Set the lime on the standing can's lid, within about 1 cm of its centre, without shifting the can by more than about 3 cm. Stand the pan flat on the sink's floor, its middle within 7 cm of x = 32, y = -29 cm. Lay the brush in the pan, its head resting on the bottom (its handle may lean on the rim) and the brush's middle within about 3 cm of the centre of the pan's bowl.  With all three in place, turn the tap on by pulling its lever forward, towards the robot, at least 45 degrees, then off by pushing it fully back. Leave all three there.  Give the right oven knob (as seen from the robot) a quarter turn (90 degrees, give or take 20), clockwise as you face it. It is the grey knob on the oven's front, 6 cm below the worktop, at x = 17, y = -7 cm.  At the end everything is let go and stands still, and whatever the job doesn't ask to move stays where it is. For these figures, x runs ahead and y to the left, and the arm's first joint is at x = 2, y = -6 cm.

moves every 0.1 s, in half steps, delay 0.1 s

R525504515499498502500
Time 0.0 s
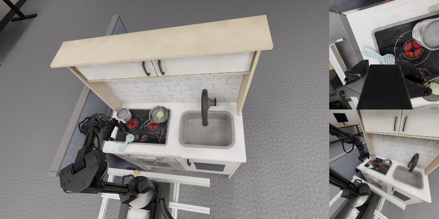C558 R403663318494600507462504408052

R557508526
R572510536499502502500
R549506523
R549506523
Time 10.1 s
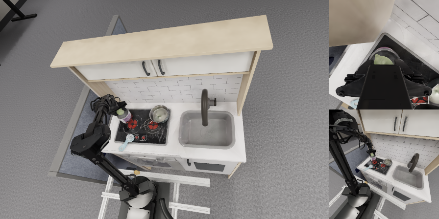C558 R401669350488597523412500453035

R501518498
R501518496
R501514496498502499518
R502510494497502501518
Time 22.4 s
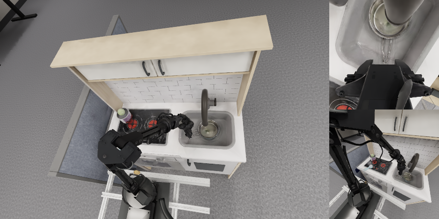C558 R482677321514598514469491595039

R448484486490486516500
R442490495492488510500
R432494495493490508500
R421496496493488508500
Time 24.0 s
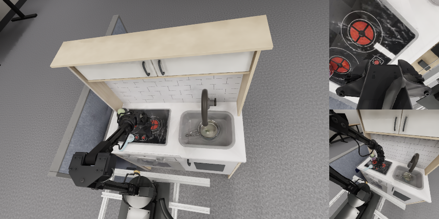C558 R436671319492600498446498584047

R448496497494492506500
R447494501495492507500
R434492501494492506500
R423492501493488508500
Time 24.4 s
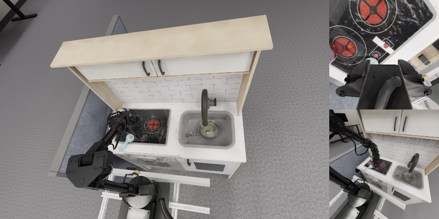C558 R422669319488599494440498580047

R448498499495492507500
R454506493491490507500
R451512487488484511500
R452514486489482509500
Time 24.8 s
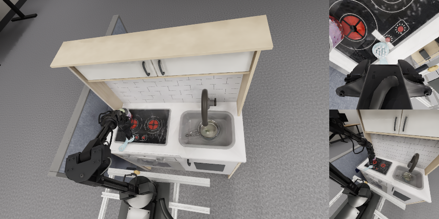C558 R413669319484598489436498577047

R471508492492490506500
R486514491492492504500
R496522488494494504500
R498522489494494504500
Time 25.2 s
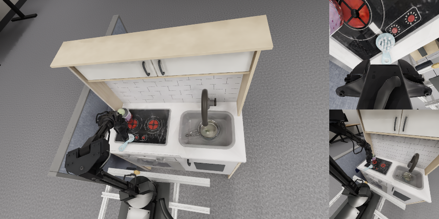C558 R407672317481597483431499572047

R499518489495494502500
R500520487495496502500
R499518489495498502500
R500518487495498502500
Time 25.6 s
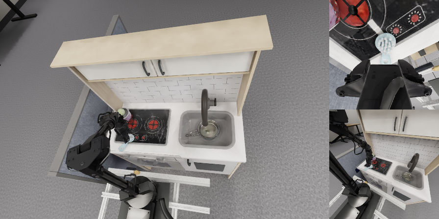C558 R407674316480596481428499570047

R499518489497496503500
R499514489495496502500
R499508491
R500504494
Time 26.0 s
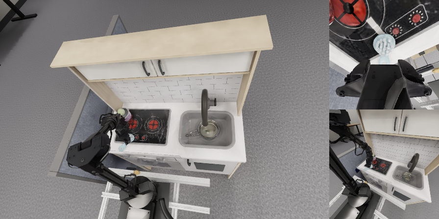C558 R407677315480596479427500569047

R500504494
R500504494
R500504494
R502502494
hold
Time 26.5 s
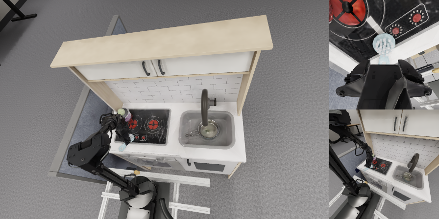C558 R407677315479595478427500568047

hold
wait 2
R497514497
R493524495
R494526494
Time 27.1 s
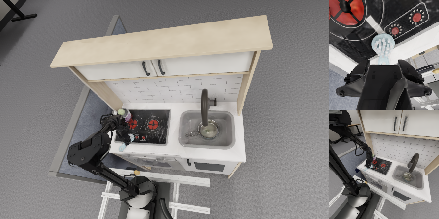C558 R407679314479595478427500569047

R494520494
R497514497
R497512497
R496514494
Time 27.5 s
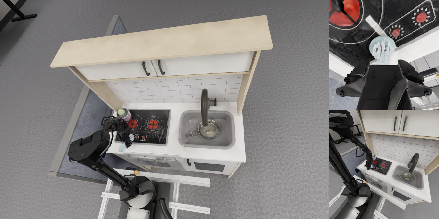C558 R406683314479595478427500569047

R495516496
R497516497
R497510497
R497508497501500498460
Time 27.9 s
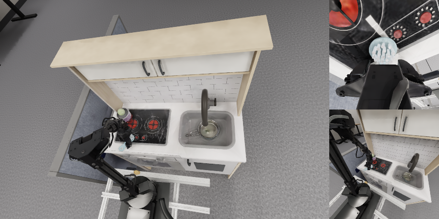C558 R405684313479595478427500568047

R499508497501500498460
R503506492496500499468
R504506495499500497480
R503506497499500497480
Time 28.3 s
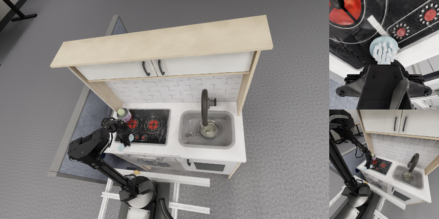C558 R404684313477595479427498569021

R503506497498500499480
R501504496
R503504497
R503504499
R503504499
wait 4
R509488499498496499490
R516474501499490497490
R532470507499482497490
R542468514502480501490
R555470523504478501490
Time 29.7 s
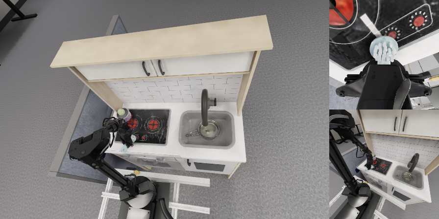C558 R409684312483595473421503561021

R564470529504476501490
R543476528506488502490
R543476530506488500490
R557474530506476500490
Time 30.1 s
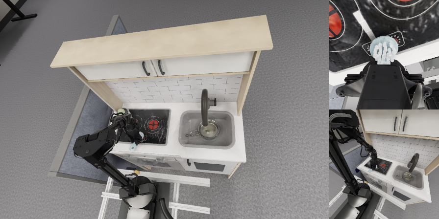C558 R420682313489594469412505548021

R560474534506480500490
R564476530506482500490
R567478532506478500490
R568478530504480499490
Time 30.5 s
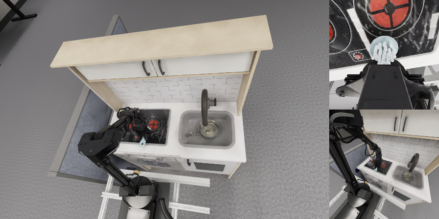C558 R433679317495595469405505531021

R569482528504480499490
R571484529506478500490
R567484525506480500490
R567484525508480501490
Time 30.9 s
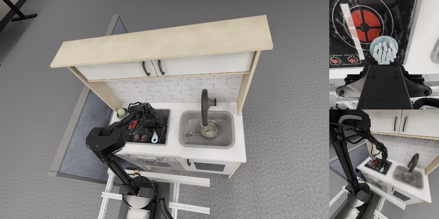C558 R446679321501595469401505513018

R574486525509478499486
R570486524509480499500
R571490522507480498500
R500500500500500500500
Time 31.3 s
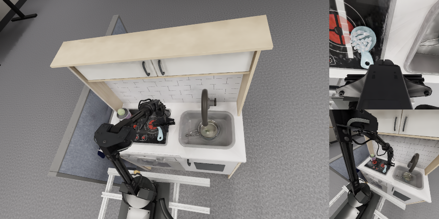C558 R461679324506596471400504492000

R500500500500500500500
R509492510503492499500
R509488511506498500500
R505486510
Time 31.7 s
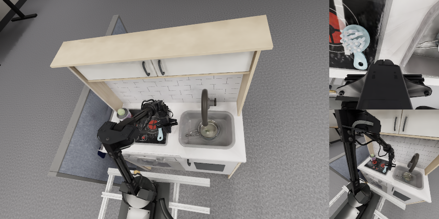C558 R461681322506595469400504492000

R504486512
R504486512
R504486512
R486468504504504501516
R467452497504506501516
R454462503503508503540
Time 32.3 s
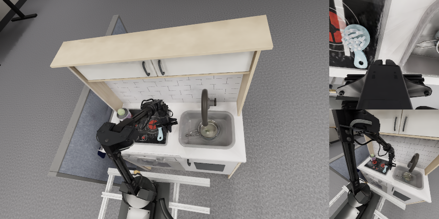C558 R460678323506595471400504493010

R451482508501506503536
R455492508501504503522
R464494507501504503505
R475494504
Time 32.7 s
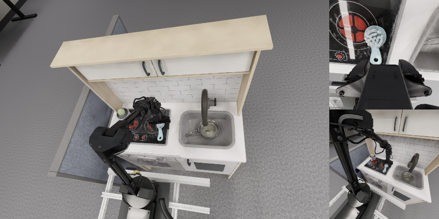C558 R453674325503596473400502497050

R485500507499502502500
R490504511
R490506509
R489506513499504502500
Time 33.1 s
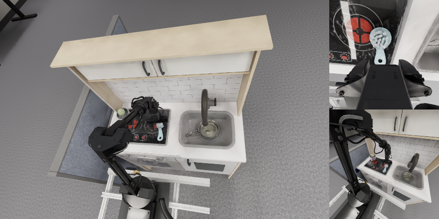C558 R451675325502596473400502498050

R489508513
R491508514
R490504509
R492500504
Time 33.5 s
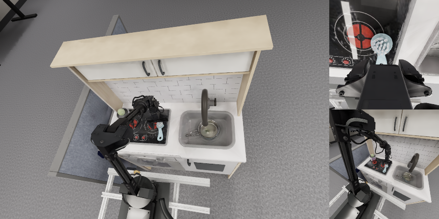C558 R450676327501596472400501499050

R494498504
R492498504
R494498504
R493498502
R496498501
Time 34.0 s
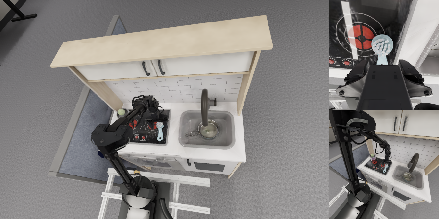C558 R450676328501596472400501500050

hold
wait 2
R496516492497502501500
R498528489
R496532486496502501500
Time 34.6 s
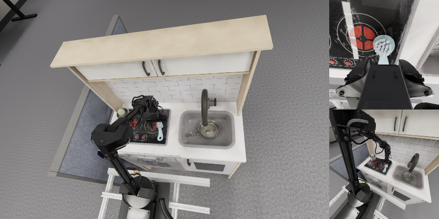C558 R449678328500596472400501501050

R496528486
R498522489
R498518489
R499516489
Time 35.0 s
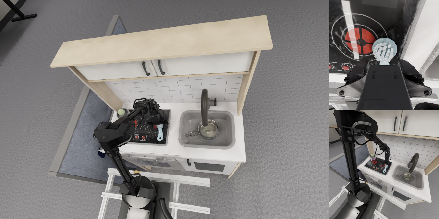C558 R449682327500596471400500501050

R499518489
R499518491
R498520489
R499512491
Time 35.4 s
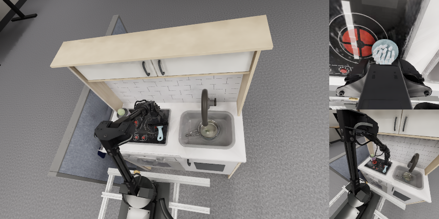C558 R449684326500596471400500501050

R500508494497500501460
R500508494497498501460
R500508494497498501465
R500508494497500501480
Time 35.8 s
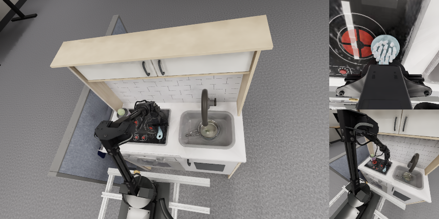C558 R449684326500596471400501502021

R498508493497500501480
R498506493497500501480
R499506496
R499504496
R499504496
R499504497
R499504496
hold
R504488499500498500490
R511474498498494499490
R533472497498488499490
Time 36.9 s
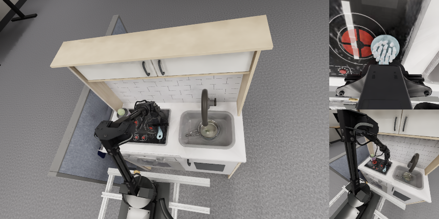C558 R449684325500596471400500500021

R556470502501482496490
R576472507504482495490
R582474507504482495490
R557476511506488496490
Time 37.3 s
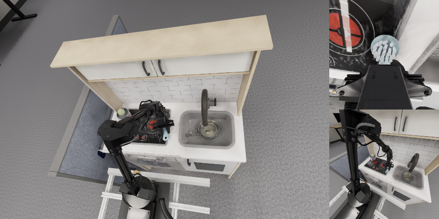C558 R459683323504595468401499484021

R559478512508488496490
R574478513510480497490
R576476513510484495490
R575476511510482495490
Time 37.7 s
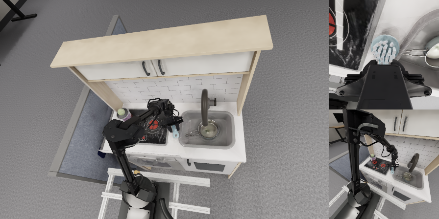C558 R469681324507595471403499474021

R580474513510476497490
R568476513510484497490
R546476514518490502490
R530474519529486508490
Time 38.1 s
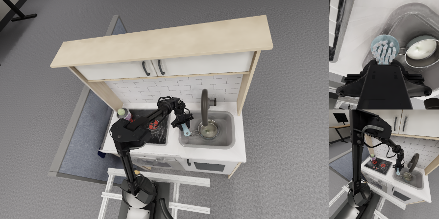C558 R480680325508597476409498460021

R545480511515484501490
R563488503499482489490
R565496501487482483490
R560502497478486478490
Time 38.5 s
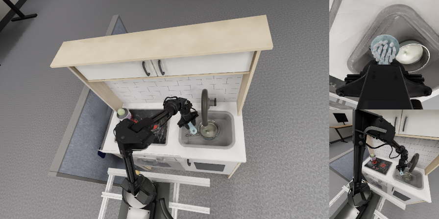C558 R487681326510598483415499447021

R556502496474488476490
R553500499476488477490
R553502499476488477490
R551502499480492478490
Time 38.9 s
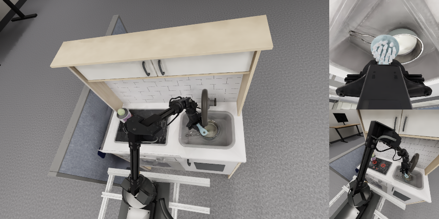C558 R497685324526590466422499438021

R537496502487496483490
R533492503492498487490
R533490503496498488490
R531490502498498489490
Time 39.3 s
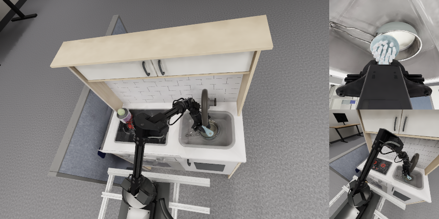C558 R503689323535584458426498433021

R527488501497498490490
R527486501497500490490
R527484501499500489490
R529484502499500489490
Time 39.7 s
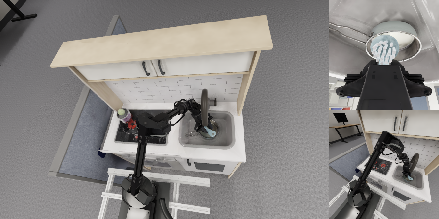C558 R506690322539581456428497431021

R529486502499500491490
R522484503501502492490
R518482502503502492490
R518478504503502492490
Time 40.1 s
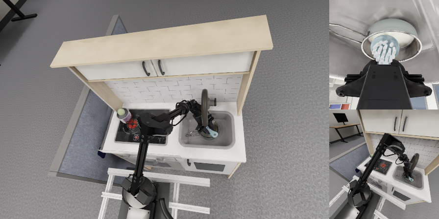C558 R507691322540580455428497431021

R515478505503502492490
R515478505503502492490
R517476506503504492490
R512484502
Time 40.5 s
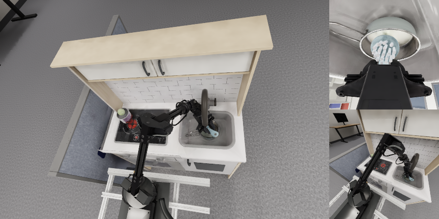C558 R508691322541579454428497431021

R508490501
R503494503
R502496501
hold
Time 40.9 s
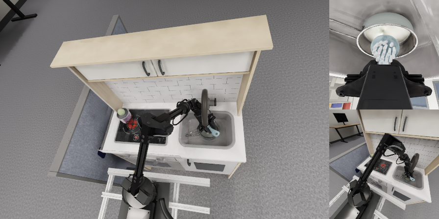C558 R509690322541579454427498432021

hold
R499512502
R497524503
R496530505
R495530502
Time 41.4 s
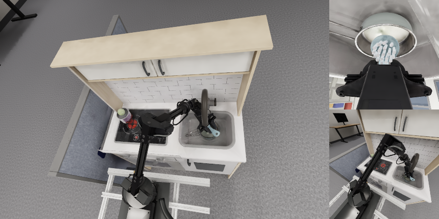C558 R509692322541578453426499433021

R496524505
R498520506
R496518505
R496518505
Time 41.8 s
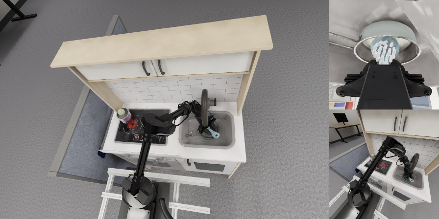C558 R509694322541578452426498433021

R499520504
R499518504
R497512503502498501514
R495510502501498503508
